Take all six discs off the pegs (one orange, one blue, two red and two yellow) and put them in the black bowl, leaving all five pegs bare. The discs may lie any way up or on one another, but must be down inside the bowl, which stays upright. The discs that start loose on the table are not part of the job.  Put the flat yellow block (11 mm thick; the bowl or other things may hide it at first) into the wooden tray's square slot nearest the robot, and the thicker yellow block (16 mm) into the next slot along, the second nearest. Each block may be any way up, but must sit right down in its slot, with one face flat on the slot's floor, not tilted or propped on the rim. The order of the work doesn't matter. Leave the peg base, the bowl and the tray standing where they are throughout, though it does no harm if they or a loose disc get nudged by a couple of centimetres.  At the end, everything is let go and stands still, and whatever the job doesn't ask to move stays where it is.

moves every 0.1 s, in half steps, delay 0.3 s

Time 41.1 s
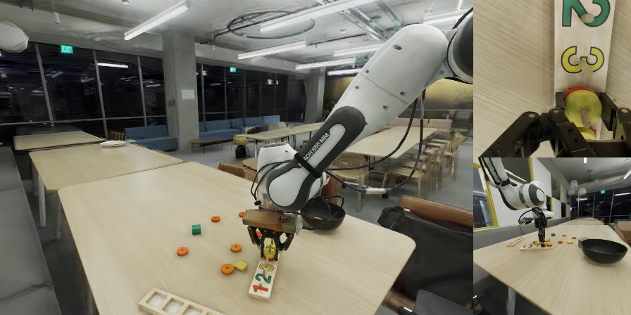C514 R524617402500600500405500532037e597480343

R503406497
R499398498
R497426499
R497456499
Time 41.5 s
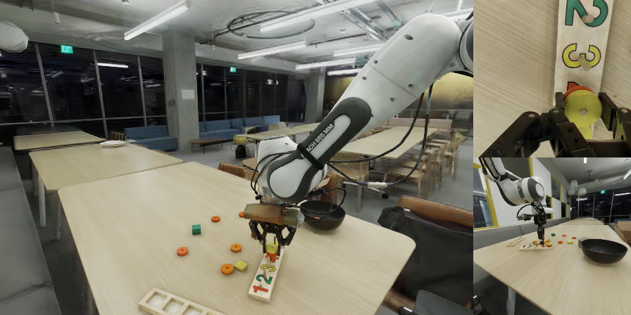C514 R525611401502600499405502532037e600478341

R498486501
hold
R496506501
R496506501
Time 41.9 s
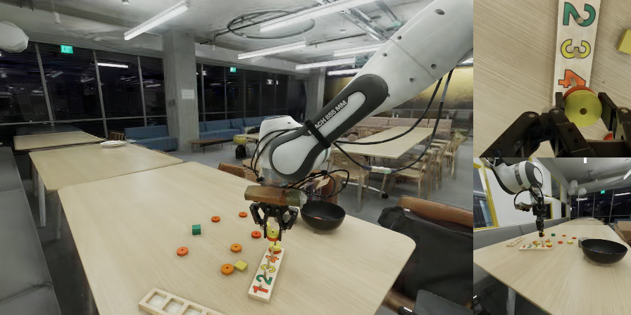C514 R525599401501600499405501532037e606474337

R496506501
R496506501
R496506501
R496506501
R494506502
R495504504
R495504504
R495502504
R493502505
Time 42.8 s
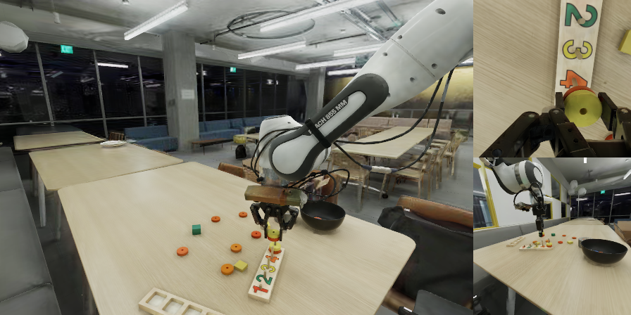C514 R526600400502600498405502532037e606474337

R512500523
R532498542
R551498561
R563496571
R565496571
R565494571
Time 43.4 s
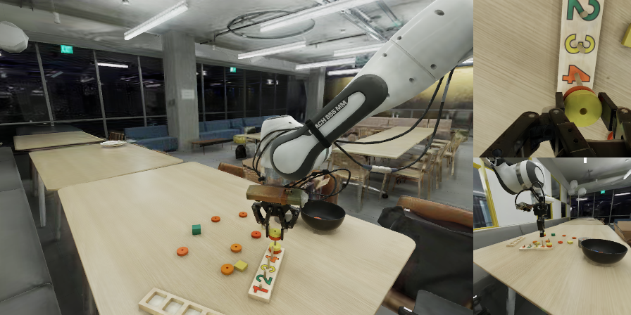C514 R528600403502600499406502533037e606474337

R564492569
R560492564499496503490
R561490566499496504490
R561490566498496505490
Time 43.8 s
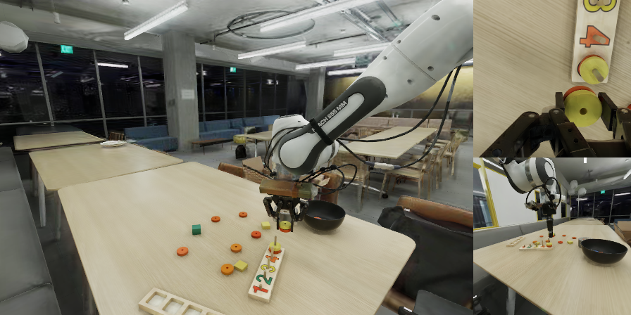C514 R538600414503600499406503534037e608474339

R557490565498496505490
R555490566498496505490
R555490566498496505490
R550494565498496505490
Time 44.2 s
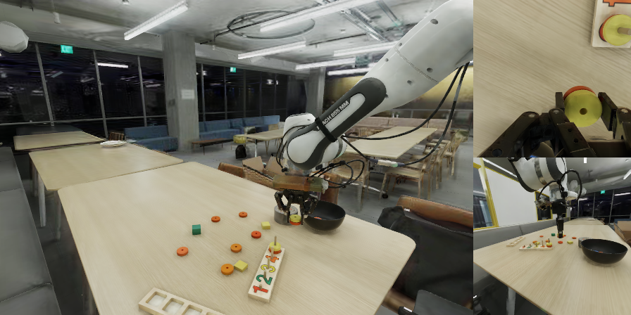C514 R549599424503600500406503534037e610474341

R551496567496496506490
R552498571496496506490
R550500570496496506490
R550500571498496505490
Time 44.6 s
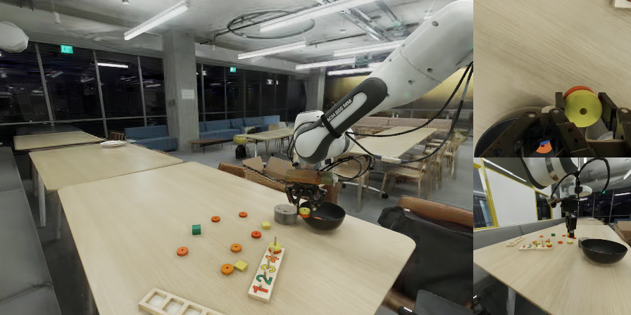C514 R559597433503600501406503534037e612475343

R551500573498498505490
R548500570496498508490
R551506573496496508490
R552514575496496508490
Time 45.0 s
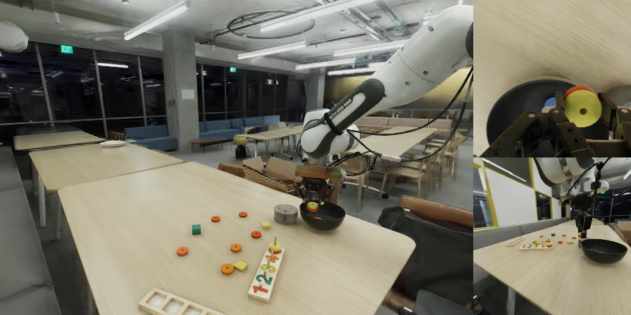C514 R569597443503600501406503533037e613476346

R548518572498496505490
R538538561498496505490
R523550549498496505490
R512556540498498505490
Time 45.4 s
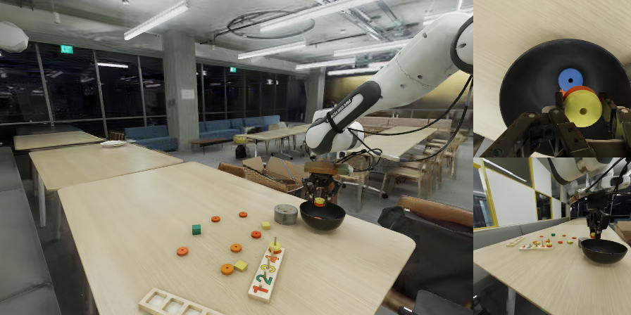C514 R579597452502600500406502533037e613477350

R507552538500498506490
R502544537503498508490
R499538532503496508490
R497532527503496508490
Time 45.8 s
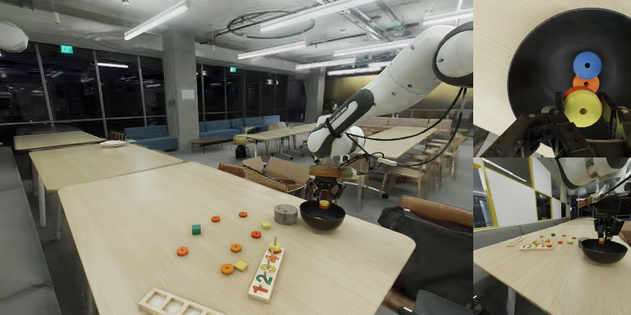C514 R584603457503600498406504533037e611481356

R493528522503498508490
R490526520503498508490
R490524520503498509490
R490524520503498509490
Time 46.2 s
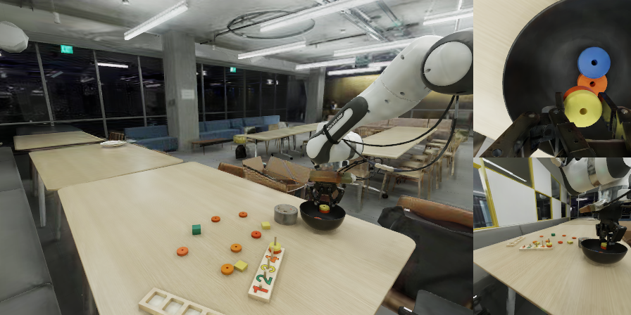C514 R586608459503600498406504533037e610483359

R492520520503498509490
R491516518503498508514
R491512518503498508512
R489508518503498508512
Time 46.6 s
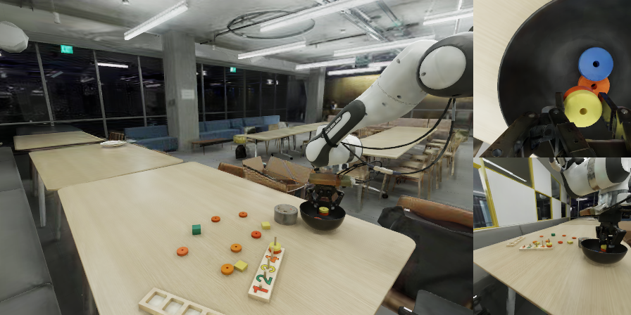C514 R586611459503600498406504533037e609484360

R489506518503498508507
R489506518503498508500
R491508516503498508500
R491508516503498508500
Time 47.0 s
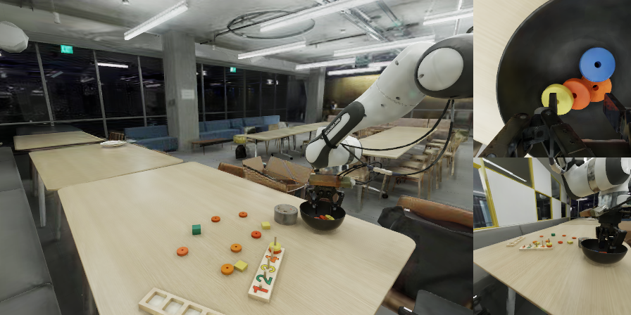C514 R586611459503600498406504533049e609484361

R491508516503498508500
R491508516503498508500
R491508516503498508500
R492506513503498508500
R495506510
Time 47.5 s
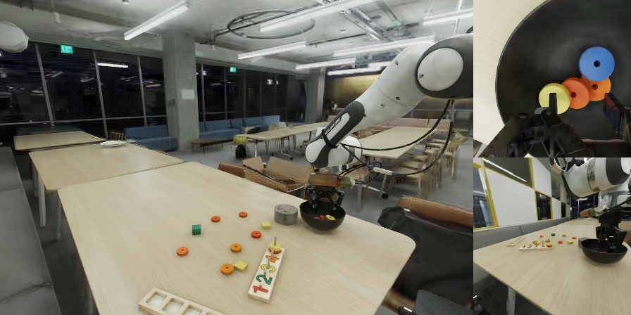C514 R585611459503600498406504533049e609485361

R498502505
R497500503
R496498501
hold
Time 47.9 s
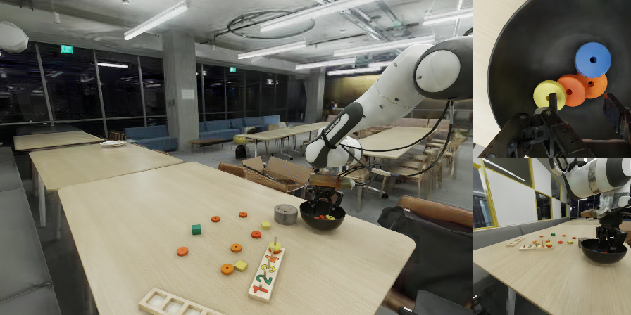C514 R585612461500600499405501533049e609485362

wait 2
R495470498
R492442494
R472414474
R454392446
R440408424497502497505
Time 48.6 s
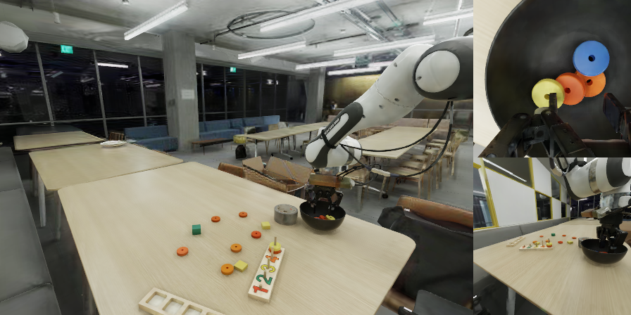C514 R584612462500600500405500532049e609485361

R435434410498504494505
R439462405498504494500
R447484402497504492500
R451494403497506492500
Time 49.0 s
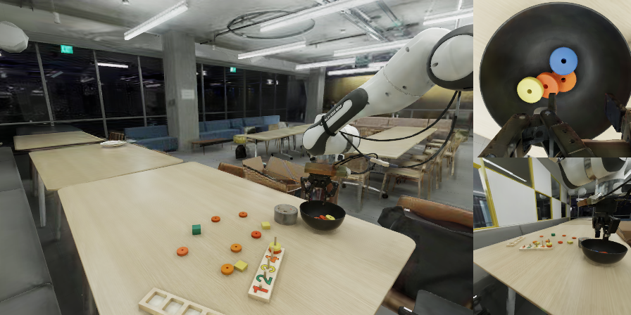C514 R576599459497600501405497532052e610481356

R453494406498506494500
R451494409498506494506
R450492411501506496506
R451492415502504495505
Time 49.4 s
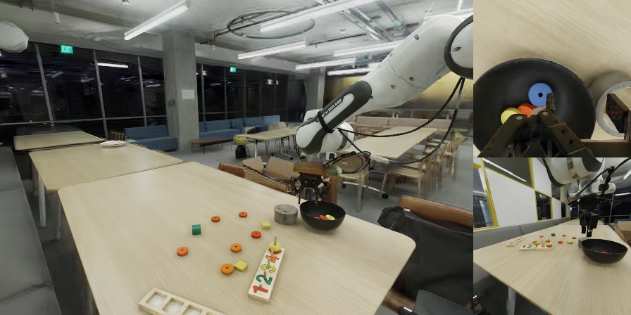C514 R564597448498600499405498532054e610478350

R450492416502504495500
R450492416502504495500
R450492418502506495500
R449494420504506494500
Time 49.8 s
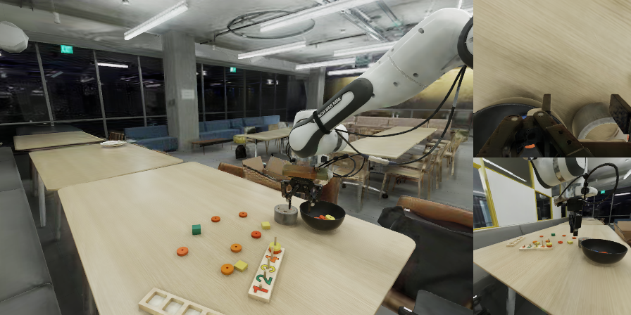C514 R553597437498600498406499533060e609477346

R449494420504506494500
R450496422505506496500
R453510425505504496500
R456524428505504496500
